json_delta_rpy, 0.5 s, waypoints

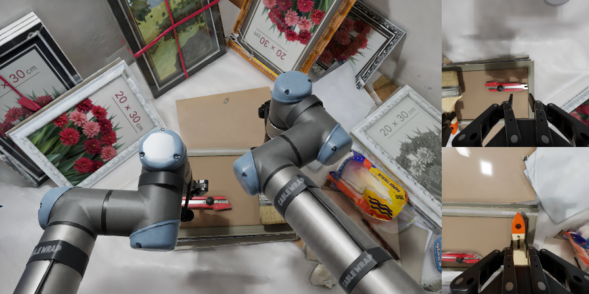R 522 -27 102, -21 -4 -98, 19 -98 0, 26. L 402 200 152, 0 0 -100, -12 99 0, 42. Camera 210 77 972, 38 5 -93, 13 -99 0

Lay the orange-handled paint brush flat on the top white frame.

{"right": {"position": {"x": -9.1, "y": 32.6, "z": -26.1}, "rotation": {"roll": 0.1, "pitch": 0.0, "yaw": -1.2}, "grip": 0.00}, "left": {"position": {"x": -32.8, "y": 127.6, "z": 58.6}, "rotation": {"roll": 0.0, "pitch": 0.3, "yaw": 0.1}}}
